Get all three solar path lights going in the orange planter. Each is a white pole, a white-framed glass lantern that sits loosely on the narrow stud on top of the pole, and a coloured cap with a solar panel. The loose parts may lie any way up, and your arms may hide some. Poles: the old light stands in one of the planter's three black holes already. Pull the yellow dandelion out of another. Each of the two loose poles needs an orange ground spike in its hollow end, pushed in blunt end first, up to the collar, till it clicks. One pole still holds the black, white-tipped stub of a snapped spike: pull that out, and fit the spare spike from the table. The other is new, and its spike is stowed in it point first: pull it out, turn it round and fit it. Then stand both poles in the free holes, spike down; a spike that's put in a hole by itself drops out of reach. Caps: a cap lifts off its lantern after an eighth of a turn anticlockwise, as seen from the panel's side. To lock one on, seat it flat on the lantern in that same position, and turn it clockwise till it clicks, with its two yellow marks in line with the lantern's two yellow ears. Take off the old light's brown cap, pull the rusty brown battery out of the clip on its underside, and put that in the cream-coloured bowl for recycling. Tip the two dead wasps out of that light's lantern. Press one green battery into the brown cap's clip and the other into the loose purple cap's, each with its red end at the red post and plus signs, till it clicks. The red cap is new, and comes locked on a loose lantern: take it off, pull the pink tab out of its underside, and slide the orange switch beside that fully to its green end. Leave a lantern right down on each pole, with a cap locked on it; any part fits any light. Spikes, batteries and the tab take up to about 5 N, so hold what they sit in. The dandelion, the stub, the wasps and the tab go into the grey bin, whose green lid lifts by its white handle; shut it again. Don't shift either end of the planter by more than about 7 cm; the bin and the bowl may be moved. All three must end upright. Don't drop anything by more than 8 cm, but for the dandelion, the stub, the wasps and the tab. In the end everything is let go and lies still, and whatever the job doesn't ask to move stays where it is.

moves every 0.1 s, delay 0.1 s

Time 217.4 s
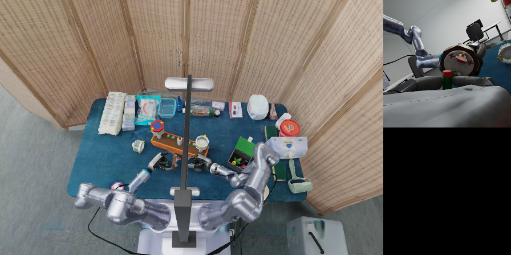C559 R498800370402482488481551584013e585723349 L480800372599487494507510599073e392751314

R493502502486512506491
R493501501486512507491
R493501501486512507491
R493501501486512506491
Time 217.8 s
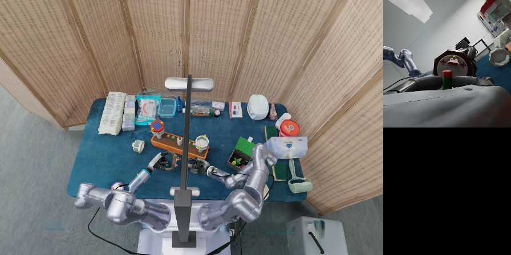C559 R496801371404473510489565575013e583726349 L480800372599487494507510599073e392751314

R494500502488511505491
R494500501491509505491e499507498
R496500501495504503491e502506498
hold
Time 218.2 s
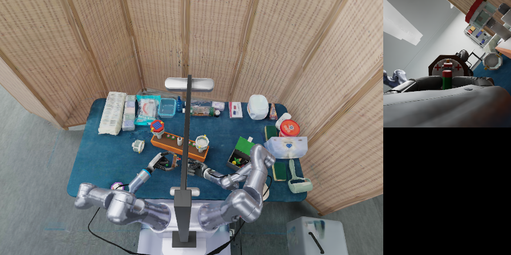C559 R494801371409470527494575565013e582729349 L480800372599487494507510599073e392751314

hold
hold
hold
R498499501498501501491
R495499502496501502491
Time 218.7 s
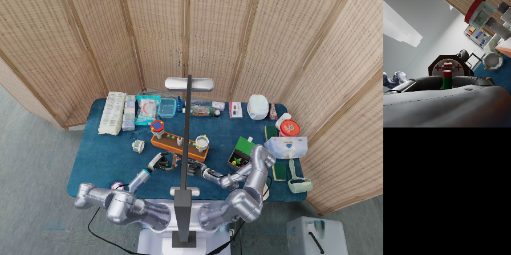C559 R493801372409469528494576564013e582729349 L480800372599487494507510599073e392751314

R492498501497500501491
R492498501
R492497500
R492497499
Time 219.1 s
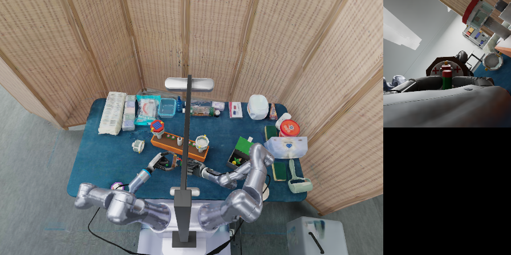C559 R491801372409470530494578562013e581728350 L480800372599487494507510599073e392751314

R491498499
R490497500
R490497499
R492498499
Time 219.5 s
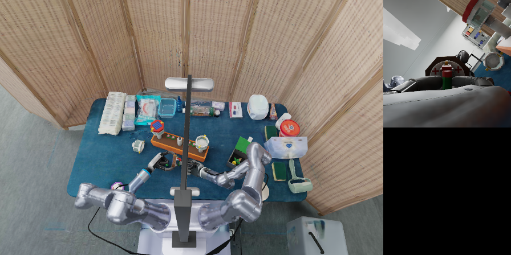C559 R488800373410470530494579562013e578728351 L479801373599487495507510599073e392751314

R493499500
R495498500
R497498500
R498499500
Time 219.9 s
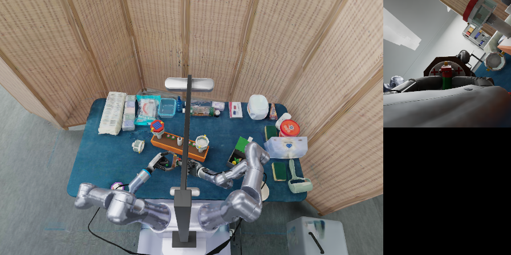C559 R487800373410470530494579562013e576728352 L480801372599487495507510599073e392751314

R498498499
R498498499
R498499499
R498499499
R498498499
R498498499
R498499499
R498499499
R498499499
R498498499
R498498499500499501540
R499499499500499501540
R499499499500500500540
R500500500500500500540
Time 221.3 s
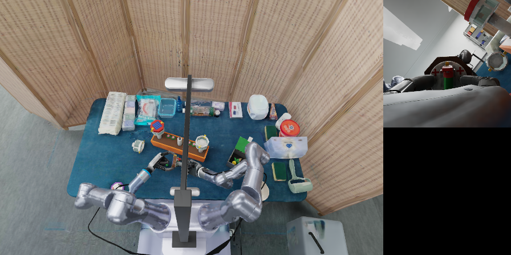C559 R486800373410469529493578562043e577728352 L480800372599487494507510599073e392751314

R499499500500500500540
R500500500500500500526
R500500500500500500512
R500500499500500500505
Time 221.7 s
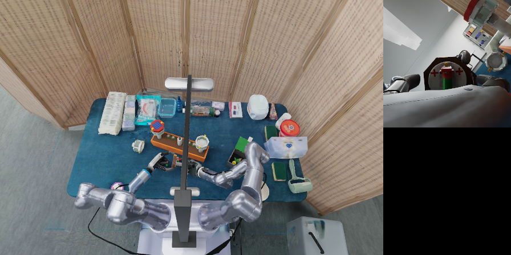C559 R486800373410469529493578562086e577728352 L480800372599487494507510599073e392751314

hold
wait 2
R512500496 L503496506499498505490
R524499492 L507493512499497511490
R529490492502499499500 L509486515499497511490
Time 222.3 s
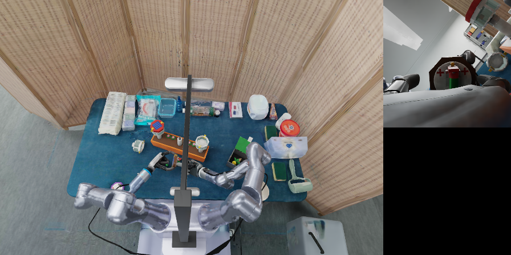C559 R489799372410469529493578562087e579727351 L481801374600494496505511599073e392749315

R527480493504497499500 L509486515498497510490
R527476495506497498500 L509486514498497510490
R517487497503498498500 L506489509499499505490
R514484497504498499500 L506489508499499504490
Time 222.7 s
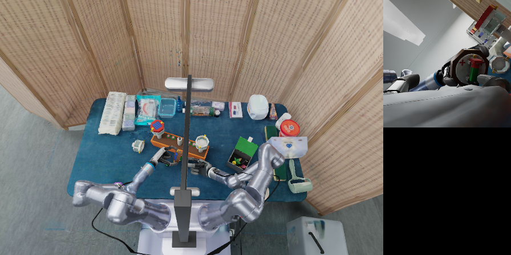C559 R499793369408469525492575566087e589721347 L483798379599510500499513599073e390746316

R517475496506497499500 L506493511499498510490
R522471497507497498500 L509487513500498510490
R515480498505497498500 L507489509500498506490
R516481499505497498500 L506491509500498507490
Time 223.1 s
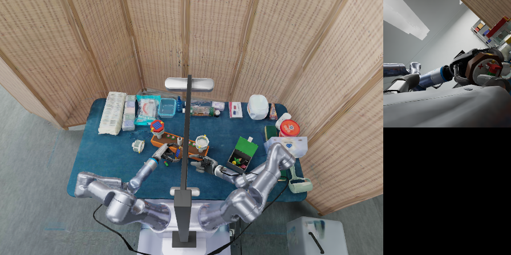C559 R506783369407469519491569572087e596711341 L486794383597523502495514599073e393742325

R520476498506496498500 L507492510499498510490
R524472499508496497500 L509487512500498510490
R516481499506497498500 L507490508500498507490
R518485502507496498500e512484477 L507491508500498507490
